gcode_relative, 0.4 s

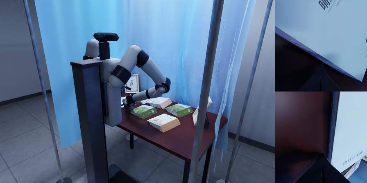R 294 129 12, 45 56 -69, 28 65 71, 0. L 358 289 38, -39 -27 -88, -84 -28 46, 0. Camera -636 -760 626, 72 60 -34, 64 -77 0

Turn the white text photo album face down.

T1 G91 G1 X4.5 Y11.3 Z0.0 A-0.1 B-0.1 C0.0 S0.3
T2 G91 G1 X-5.6 Y-19.5 Z0.1 A-0.3 B0.1 C-0.6 S0.0
